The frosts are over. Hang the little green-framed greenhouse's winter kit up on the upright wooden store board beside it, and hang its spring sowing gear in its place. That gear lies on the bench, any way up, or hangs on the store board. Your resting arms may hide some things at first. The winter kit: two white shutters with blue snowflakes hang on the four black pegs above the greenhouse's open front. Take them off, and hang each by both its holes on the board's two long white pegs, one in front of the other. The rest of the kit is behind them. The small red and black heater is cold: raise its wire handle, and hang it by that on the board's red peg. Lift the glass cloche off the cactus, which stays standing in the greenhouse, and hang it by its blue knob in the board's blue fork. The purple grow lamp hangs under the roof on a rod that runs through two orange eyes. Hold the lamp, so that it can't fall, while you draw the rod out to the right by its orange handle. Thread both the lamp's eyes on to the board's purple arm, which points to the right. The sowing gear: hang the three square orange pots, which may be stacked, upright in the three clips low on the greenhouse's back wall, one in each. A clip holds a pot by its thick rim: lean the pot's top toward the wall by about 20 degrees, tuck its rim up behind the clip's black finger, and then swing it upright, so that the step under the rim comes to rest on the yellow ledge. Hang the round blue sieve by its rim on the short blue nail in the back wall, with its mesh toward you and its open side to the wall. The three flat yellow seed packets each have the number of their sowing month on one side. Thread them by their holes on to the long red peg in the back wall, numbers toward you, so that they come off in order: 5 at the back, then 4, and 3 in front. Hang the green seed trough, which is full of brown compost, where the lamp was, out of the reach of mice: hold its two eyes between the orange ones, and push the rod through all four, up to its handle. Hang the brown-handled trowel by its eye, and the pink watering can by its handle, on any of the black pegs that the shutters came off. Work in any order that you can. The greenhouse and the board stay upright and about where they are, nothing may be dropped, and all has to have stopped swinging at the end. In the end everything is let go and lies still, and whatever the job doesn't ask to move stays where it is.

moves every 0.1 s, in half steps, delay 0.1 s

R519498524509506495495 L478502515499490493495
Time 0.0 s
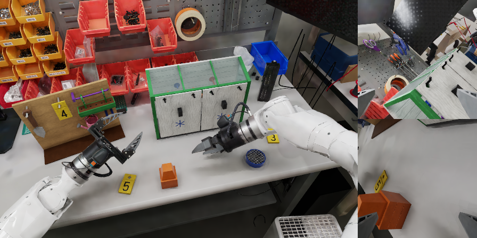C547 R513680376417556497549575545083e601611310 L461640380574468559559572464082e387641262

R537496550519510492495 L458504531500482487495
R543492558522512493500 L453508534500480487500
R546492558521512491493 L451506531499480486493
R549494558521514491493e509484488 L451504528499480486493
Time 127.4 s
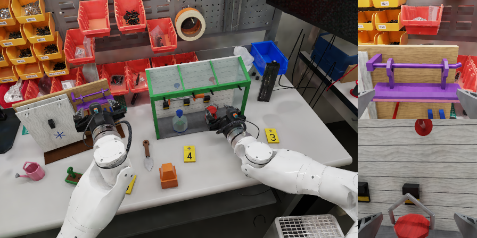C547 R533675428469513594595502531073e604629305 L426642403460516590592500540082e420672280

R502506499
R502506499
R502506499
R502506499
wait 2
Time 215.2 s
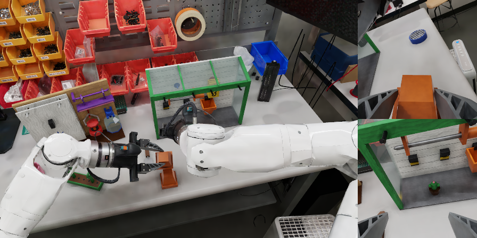C547 R495653383479563575598519511064e587593314 L484664363585547524505537407036e393647272

R466462460480498503507 L496502501522504503490
R467464458476496501500 L496498501525504503490
R470468455470496501500 L496498501528504503490
R474466470480498503500 L496498501521504504490
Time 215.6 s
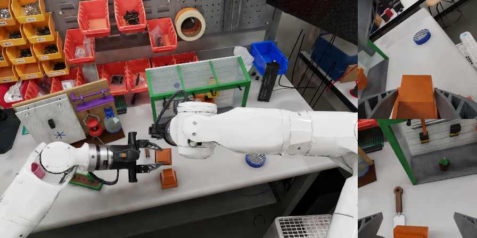C547 R489647373477576561597522509072e584589315 L483663363585544529501555416036e391646269

R479476473481498502500 L496500501518502504490
R482482471478498502500e483508514 L497496502520502502490
R484480477481498502500e482526519 L499500498518502504490
R485490478484498502500 L497500500515502503490
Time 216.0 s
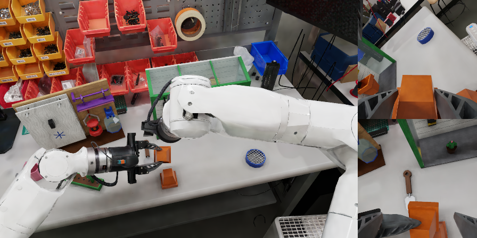C547 R486642367476584549597524507072e580588316 L482662364585541534498566425036e390645265

R488496484488498501500 L499502498508502501490
R491500492494498502500 L496500501518502501490
R493502498 L497496502531504504490
L494498499535504506490
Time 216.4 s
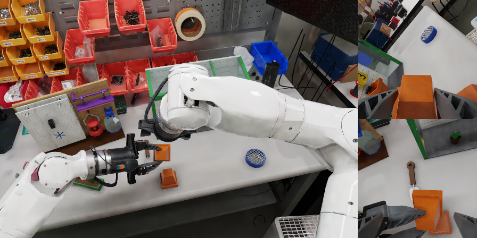C547 R484641364475587543597525506072e578593319 L482662364585537538496576435036e389645262

L496496498538504506490
L496498498536504507490
L497498500535506506490
L497498500537504504490
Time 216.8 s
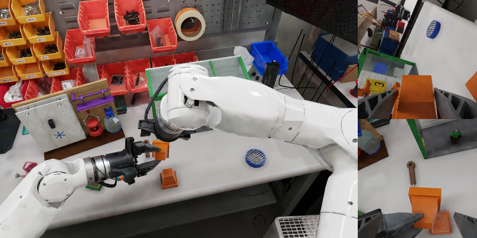C547 R484641364475587543597525506072e578594319 L481661364585530544490590458036e388644257

L496498501537502504490
L499498496535504506490e501506482
L498496497535504506490e503510485
L498500497536504507490
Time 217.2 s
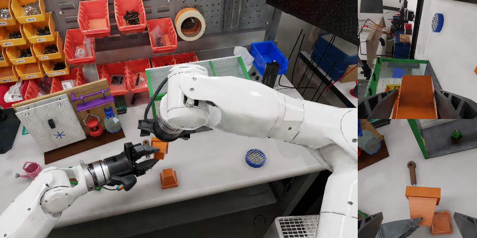C547 R484641364474587543597525507072e578594319 L480660364585521549485598484036e388646253

L499498498537502504490
L496498501537502504490
L496498501535502506490
L496498501535502506490
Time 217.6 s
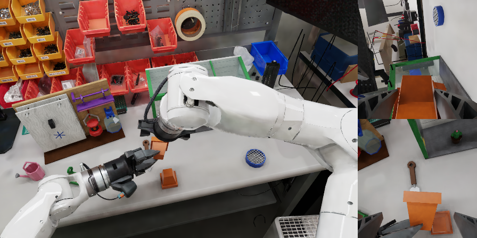C547 R484641364474587543597525507072e578594319 L480659364585511551480597511036e391651250

L497500500535502506490
L496502501535500508490e508512494
L496500501536500507490e505506496
L499506496519502505490
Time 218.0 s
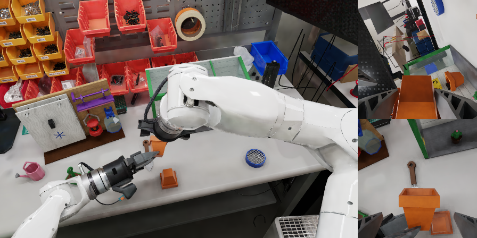C547 R484641364474587543597525507072e578594319 L480657364585502552475589537036e393655249

L499510498
hold
hold
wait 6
R498518507
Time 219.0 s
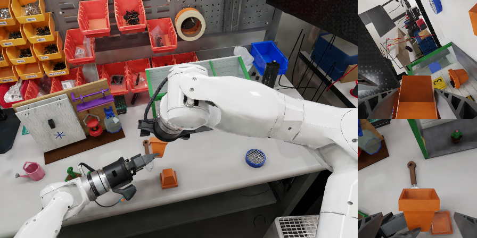C547 R484641364474587543597525507072e578594320 L479658364586501551474587542036e394656249

R493532513
R494538512
R495530509
R497520505
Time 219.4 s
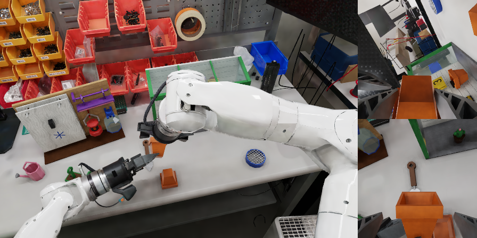C547 R482646367474586543596526507072e577596320 L479658364586501551474587542036e394656249

R497516505
R498516507499500498500
R498516507
R498516507
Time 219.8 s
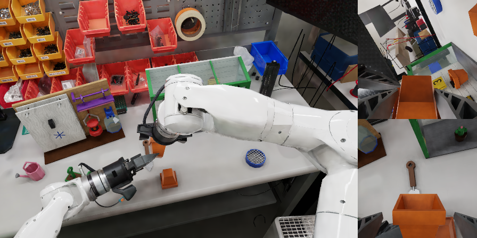C547 R482649368474587543597525507072e577597321 L479658364586501551474587542036e394656249

R497516505
R497514505
R500508503
R501504502
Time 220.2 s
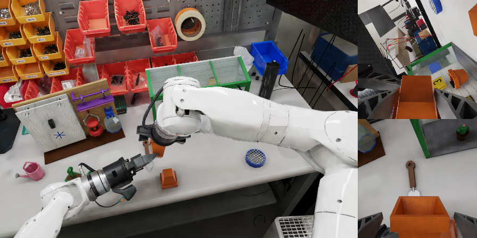C547 R481652369475587542597525507072e576598322 L479658364586501551474587542036e394656249

R501502502500500500460
R501502502500500500460
R503502500500500500460
R500500500500500500460
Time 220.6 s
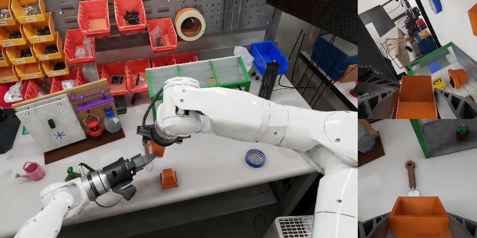C547 R481652369475587542597525507054e576598322 L479658364586501552474587542036e394656249

R500500500500500500460
R500500500500500500460
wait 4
L502498499500500500514
L502498499500500500512
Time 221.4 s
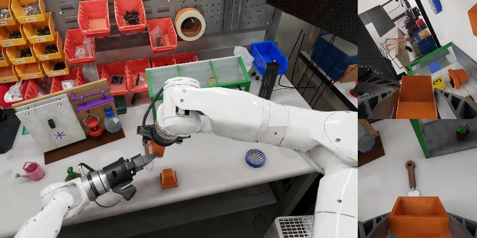C547 R481652369474587542597525507054e576598322 L479658364586501552474587542036e394656249

L500498500500500500511
hold
hold
hold
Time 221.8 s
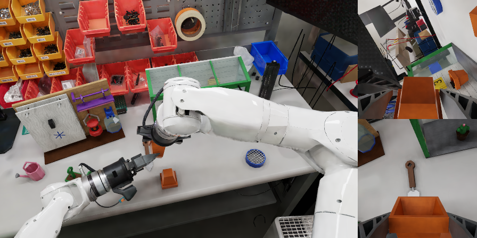C547 R481652369475587542597525507054e576598322 L480658364586501551474587542047e393655248

hold
L473500485
L448500470
L452502472
L468496482507508509500
L476492486515514519500
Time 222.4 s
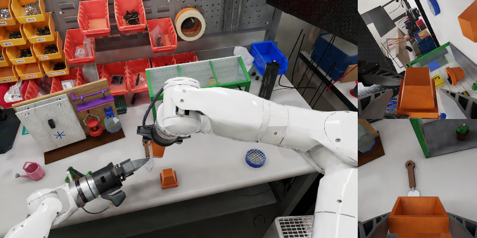C547 R481652369475587542597525507054e576598322 L472658359586501550474587543047e390649245

R514498527512500499490 L483494498517514522500
R529498553522500495490 L498498501515514519500
R540500563526500495490 L505502503512514519500
R540506563525500496490 L507506502512514519500
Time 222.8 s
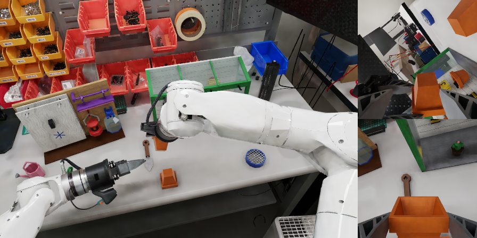C547 R484651376476582551597523510054e578599321 L470657358591509542468577555047e388646249

R541512562525500496490 L507508502515514519500
R543518561525500496490 L510510503514514517500
R526514533513500497490 L507506502507508509500
R528518532513500497490e518502491 L507508502507508509500e496490518
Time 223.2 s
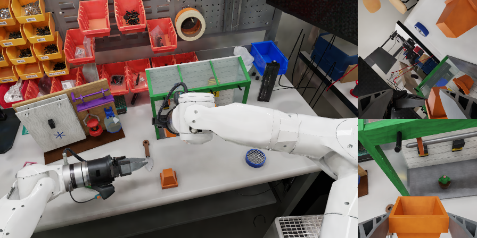C547 R491653389477573565597518514054e584601319 L471658358592516534464567565047e388646255

R531518549523500497490e523506490 L509516498511512514500e497490522
R546524558526502495490 L508516501512512519500
R529520533513500497490 L506512501507508512500
R526528530513500497490 L508510501509508511500
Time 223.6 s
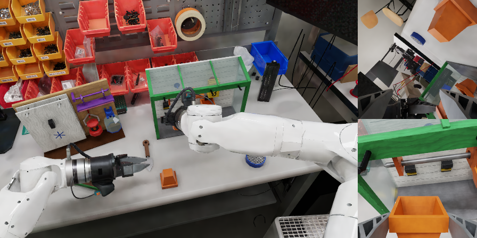C547 R497655398479563575598514516054e587603318 L472660358593523529463559572047e388645259

R532526546522500498490 L510518500511512514500
R540542550522500495490 L512518499512514516500
R528532532512502496490 L508512501507508509500
R525536531513502497490 L508514501509508511500
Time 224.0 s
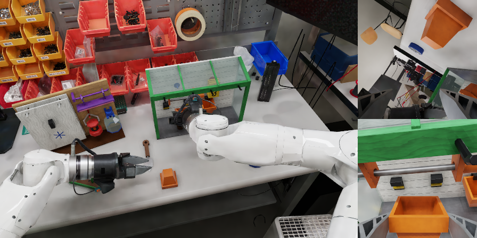C547 R502660407479552583598510518054e590607317 L474663358592530525463550578047e389645263

R526534546523500497490 L509520498512512516500
R535554551523500494490 L510520497514514517500
R524540530512502496490 L507514499507508509500
R510542523510502497490 L507512499507508509507
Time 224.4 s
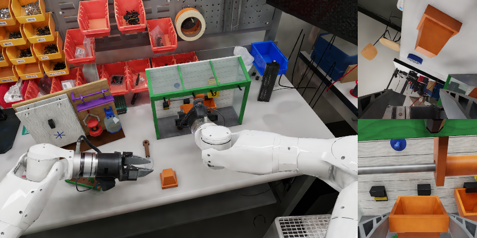C547 R507666416480539590598505519054e590613317 L475666358590537521464540585047e389644266

R497536528519500498490 L506516498510510513507
R498550527515500496490 L507514499510510513500
R495544519510500497490 L504514499506508511500
R495532517510500497490 L506510498506508508500
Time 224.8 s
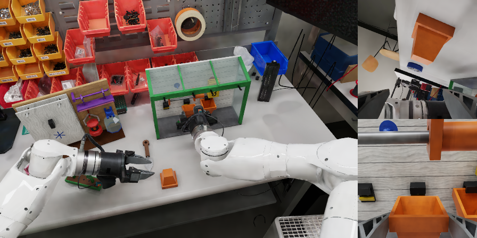C547 R508672421481529594598502519054e587617319 L475669358588544518466532589053e390644269

R498522507 L506514498511512514500
R498512501 L506520498513514520500
L506514498512512516500
L506514495514514517500
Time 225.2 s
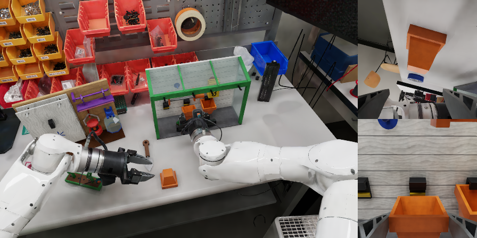C547 R507675423482526595598500519054e585620320 L475672358584552515470521593053e391642272

L503516495517518522500
L506510495512514516500
L505510496512514519500
L501512494517520525500
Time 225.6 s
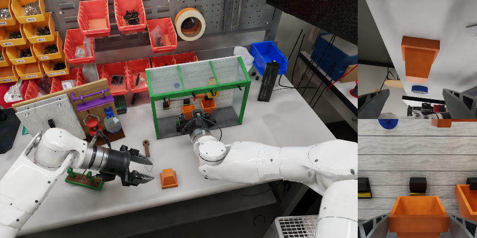C547 R507675423482526595598500519054e585620321 L475675358578561513477509597053e391641275

L503504495512514516500e497480512
L505502496504504505500e497486502
L502504496
hold
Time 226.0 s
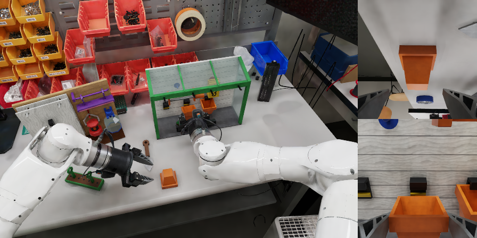C547 R507675423482526595598500519054e585620321 L475676357574567512483500599053e391638277

hold
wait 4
R501500504498500501490
R499502508497500500490
R498502514
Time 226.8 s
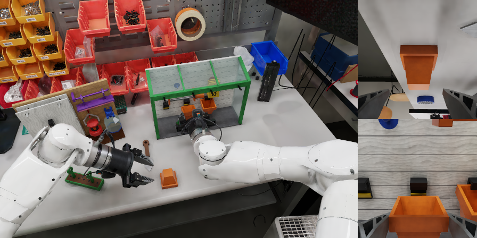C547 R507675423481527595598500519054e585620321 L476676357573567512484500599053e391638277

R497500515
R497500515497500500490
R499502511
R499494508
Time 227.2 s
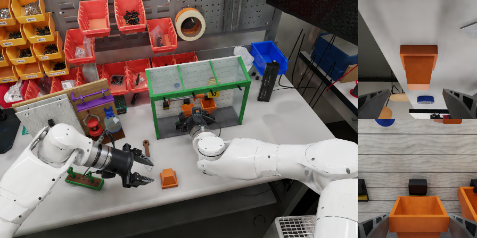C547 R507676426482528594598500519054e583620321 L476676357573567512484500599053e391638277

R499492506
R498490504
R498488504503500500490
R500488503504500502490
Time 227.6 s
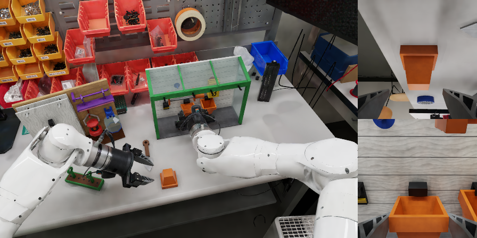C547 R507675427482528594598500519054e583620321 L476676357573567512484500599053e391638277

R500490503506500501490
R501498502508500501490
R503502500510500503490
R503506500511500501490
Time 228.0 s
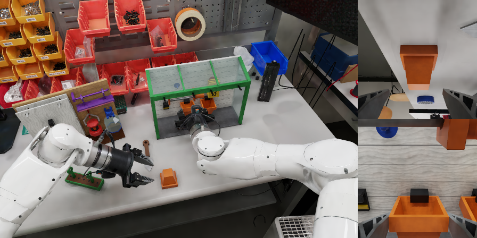C547 R506673427481523595598501520054e583621322 L476676357573567512484500599053e391638277

R503506500511502501490
R503508500511502501490
R503508500512500503490
R503510500514500502490
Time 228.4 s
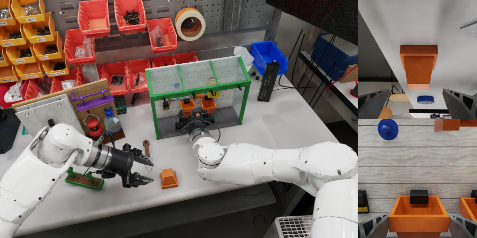C547 R506674428481514597598501520054e581624322 L476676357573567512484500599053e391638277

R503512500514502502490
R501512502514502502490
R500514500514500502490
R502510499508500501490
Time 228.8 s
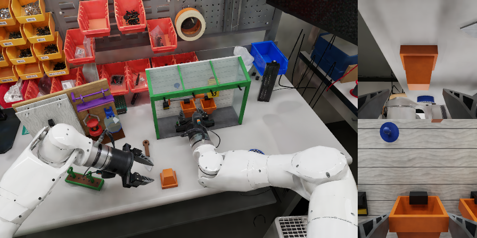C547 R506675428481503598598500519054e579628322 L476676357573567512484500599053e391638277

R502508499
hold
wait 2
R501502502503500500490 L512512503503500488500
R501502502506500501490 L528524506506500475500
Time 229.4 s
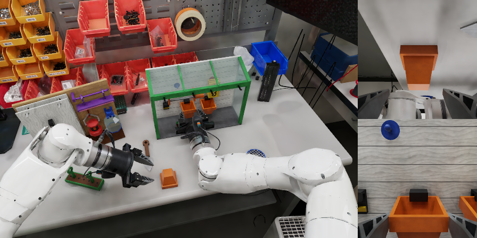C547 R506676428481500598598500519054e578630322 L476676357575565512484500599053e391639276

R501506502503500500514 L533536507502498473500
R500504500500500500507 L536532507501498476500
R502502483500500500505 L535528508502498483500
R505500468 L531524506501500492500
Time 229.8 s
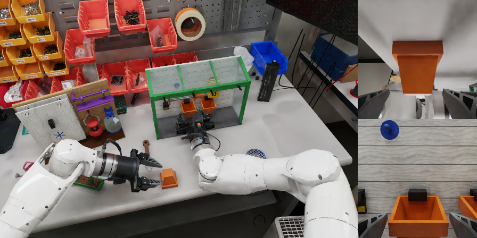C547 R507676427481498598598500519062e578631322 L483681359584552515483499599053e392645274

R505500473 L521514504
R507496479 L508510501
R507496479 L501506502
R505498481 L500504500
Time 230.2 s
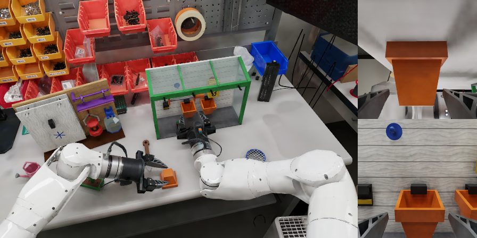C547 R507677422481499598598500519061e580630321 L487683359586549515484499599053e394647275

R506496485 L498504501
R504496486 L498504501
R504496486 L498504501
R504498486
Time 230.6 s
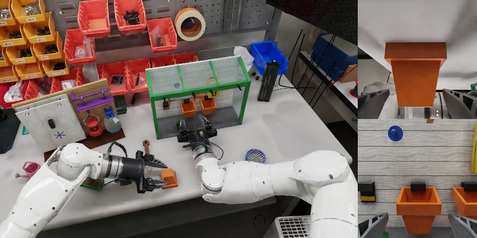C547 R508677419481499598598500519061e581630321 L487683359586549515484499599053e394647275

R504496489
R503496495 L500502500499500498460
R502496499 L500502500499500498460
L500500500500498500460
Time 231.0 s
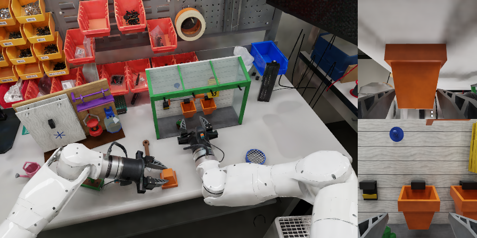C547 R508677417481499598598500519061e582630320 L487684359586549514484500599038e394647275

L502500499500500500466
L499500498500500500466
L498500501500500500466
hold
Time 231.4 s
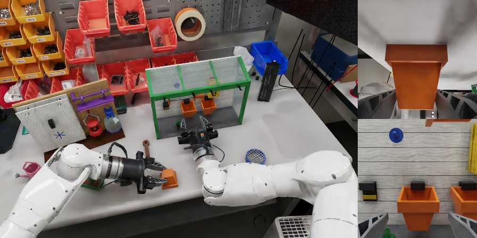C547 R509677417481498598598500519061e582629320 L487684359586549514484500599034e394647275

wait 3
L498478501496496498490
L498462501493494498490
L501460502
L501476502488490491490
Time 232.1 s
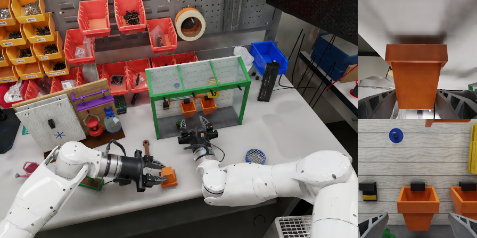C547 R509676417481498598598500519061e582629320 L486680359586549515481503598034e394647275

L501490502477480487490
L498498501473478485490
L500494500475480484490
L500496500472480484490
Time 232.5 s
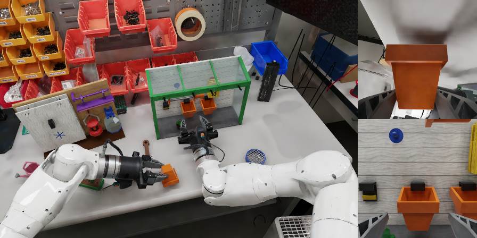C547 R509676417481498598598500519061e582629320 L486679360587544519469521593034e393647272

L500496500472480484490
L501494502474480483490
L503494500474480483490
L503494500472480484490
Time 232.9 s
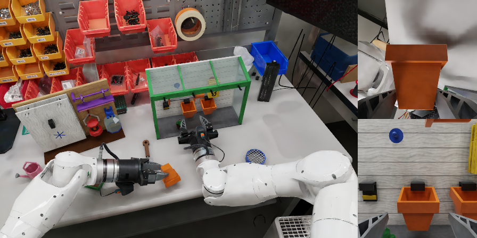C547 R509676417481498598598500519061e582629320 L486679361589539524459543580034e393650269

L503492500472480484490e495500481
L503490500474482483490e494498482
L502496496472482484490
L503496498471482482490
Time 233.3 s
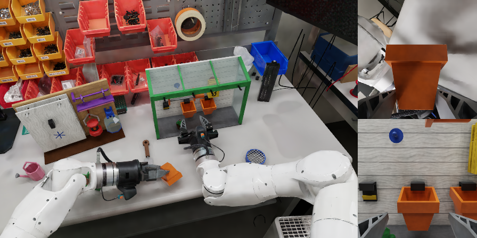C547 R509676417481498598598500519061e582629320 L486678362589534530455563563034e392651265

L503492500472482481490
L502492503472482481490e493492488
L504490499471482482490e489484489
L503496498470484485490
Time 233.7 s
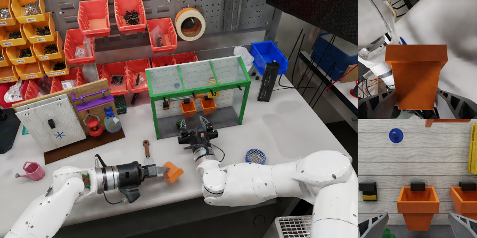C547 R509676417481498598598500519061e582629320 L486677363589529536457581541034e392651261

L505494496472484484490
L501492502472484484490
L501490502471484482490
L500490503471484482490e489482493
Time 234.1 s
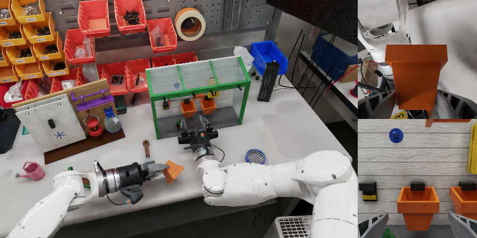C547 R509676417481498598598500519061e582629320 L486677363587528541463592517034e391650259

L501490502471484482490e489480493
L503492500471484482490
L503492498471484482490
L502494499469486484490
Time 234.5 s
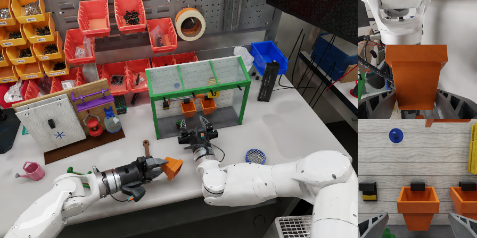C547 R509676417481498598598500519061e582629320 L485675365585525546475597492034e389647258

L502492499469486484490
L500490503469486484490
L501490502469486484490
L501492502483492491490
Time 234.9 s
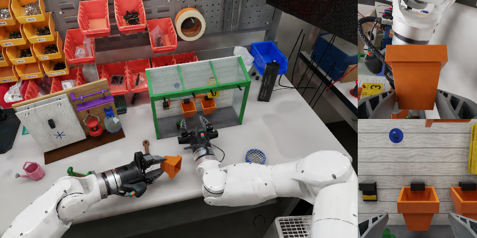C547 R509676417481498598598500519061e582629320 L485674365583527550489594468035e388645257

L505494496
L503494498
L503494498
L502496499
L502496499
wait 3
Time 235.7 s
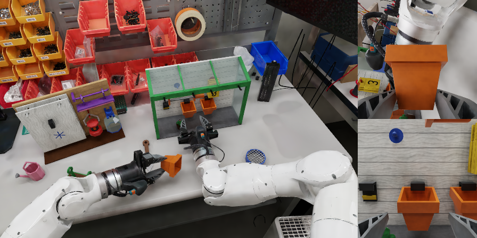C547 R509676417481498598598500519061e582629320 L485673365582527550492593463035e388644257

L498496504488492494490
L495492507474486487490
L497490502469486484490
L497490505469486484490
L495488507470486485490
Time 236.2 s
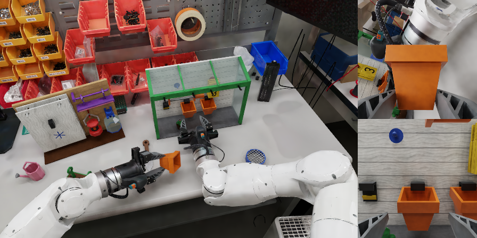C547 R509676417481498598598500519061e582629320 L484672366580529553505584447035e387643256

L493486508470486485490
L493486508469486486490
L495486509469486486490
L495484509470486485490
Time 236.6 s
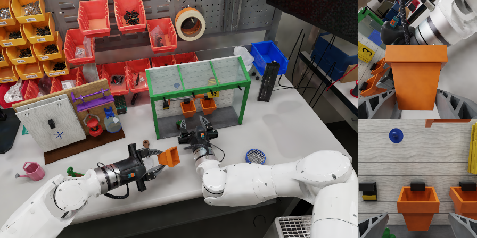C547 R509676417481498598598500519061e582629320 L483671368577533554520568430035e387643257

L495482509470486485490
L495482509469488486490
L493480511469488486490
R489496483496494514500 L490480513469486486490
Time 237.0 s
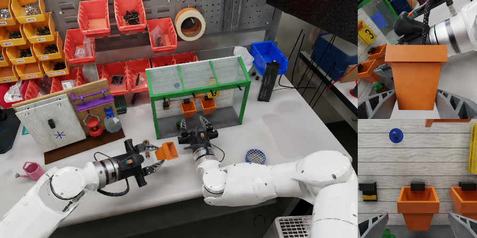C547 R509676417481498598598500519061e583629320 L481668369575538553534547419035e387643259

R477492465490486526500 L488482514469484486490
R484488454489484531500 L490480516469486486490
R497484451490486533500 L490480516469486486490
R501484446490488533500 L494484512483492491490
